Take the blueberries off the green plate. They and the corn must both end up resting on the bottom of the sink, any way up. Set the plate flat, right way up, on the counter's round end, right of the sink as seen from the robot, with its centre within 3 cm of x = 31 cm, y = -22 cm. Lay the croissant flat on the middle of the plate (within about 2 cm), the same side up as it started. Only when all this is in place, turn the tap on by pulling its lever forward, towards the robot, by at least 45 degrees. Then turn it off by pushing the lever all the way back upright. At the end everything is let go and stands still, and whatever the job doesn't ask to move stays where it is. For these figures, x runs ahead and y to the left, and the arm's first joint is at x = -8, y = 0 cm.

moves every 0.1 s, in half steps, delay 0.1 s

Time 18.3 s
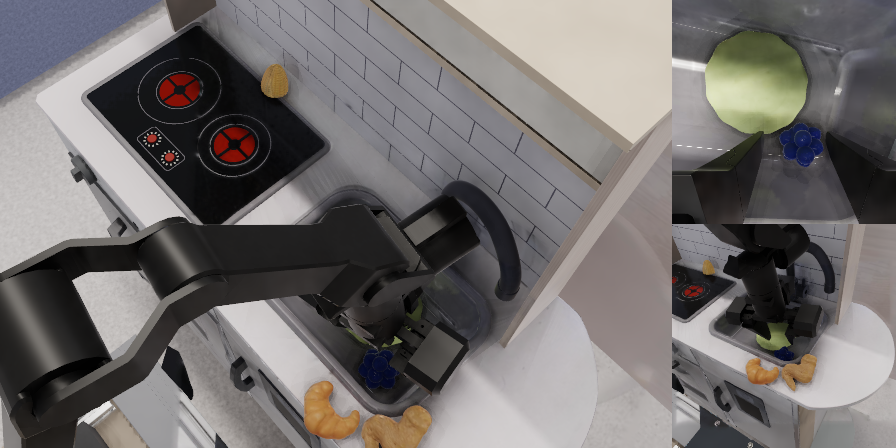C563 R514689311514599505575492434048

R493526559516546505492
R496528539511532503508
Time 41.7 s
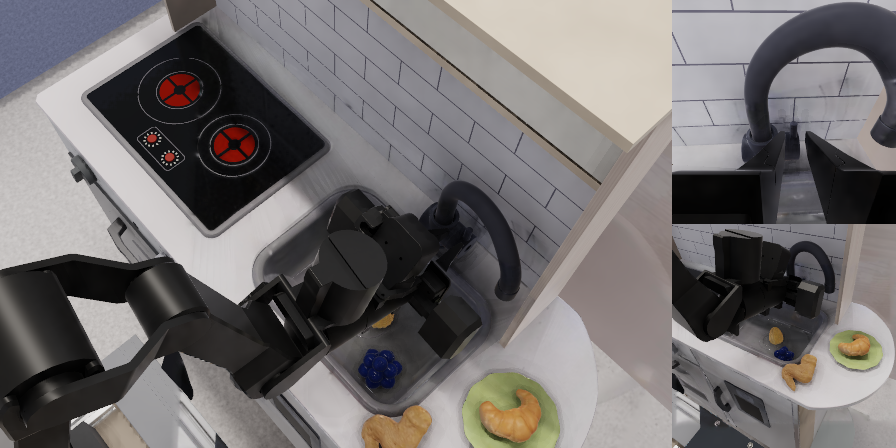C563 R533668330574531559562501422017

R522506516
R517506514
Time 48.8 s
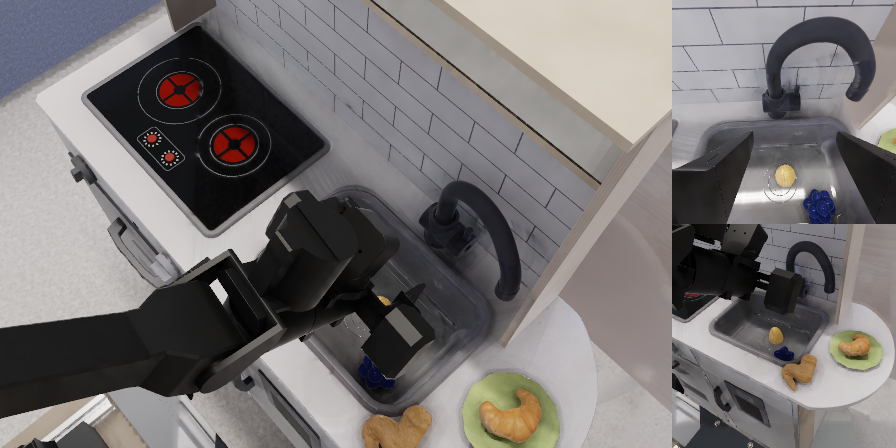C563 R516660320564558551562501421070

done
